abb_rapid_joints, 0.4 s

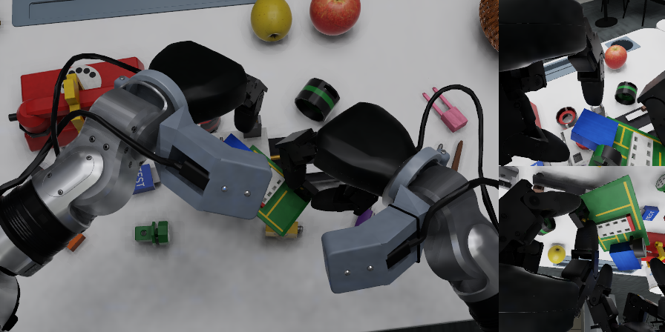R joints -13 -34 20 -30 -36 8 33, 245 -49 159, -3 33 -94, 68 70 23, 18, tips 5 72 126, 4 97 121, -41 42 60. L joints -56 51 -49 -15 13 22 -32, 292 37 185, -19 -7 -98, -63 77 7, 49, tips 3 -56 120, -2 -119 127, -40 -49 61. Camera 54 30 776, 34 -3 -94, -8 -100 0
T_ROB_R: MoveAbsJ [-13.1,-33.7,20.2,-30.4,-36.4,8.1,33.1], vmax, fine, tool0;
T_ROB_R: g_MoveTo 17.8;
T_ROB_R: Set_thumb [5.1,72.2,125.6];
T_ROB_R: Set_index [3.8,96.7,121.4];
T_ROB_R: Set_middle [-40.9,41.8,59.8];
T_ROB_L: MoveAbsJ [-55.9,50.9,-49.4,-14.6,13.0,22.1,-32.5], vmax, fine, tool0;
T_ROB_L: g_MoveTo 48.8;
T_ROB_L: Set_thumb [2.7,-56.3,120.2];
T_ROB_L: Set_index [-1.6,-119.2,127.2];
T_ROB_L: Set_middle [-39.5,-48.8,60.6];

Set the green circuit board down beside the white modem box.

T_ROB_R: g_MoveTo 0.2;
T_ROB_R: Set_thumb [5.0,72.3,125.5];
T_ROB_R: Set_index [3.7,96.7,121.4];
T_ROB_L: MoveAbsJ [-55.4,50.8,-49.7,-14.7,13.1,22.0,-32.3], vmax, fine, tool0;
T_ROB_L: g_MoveTo 45.6;
T_ROB_L: Set_thumb [2.6,-56.2,120.2];
T_ROB_L: Set_index [-1.7,-119.3,127.2];
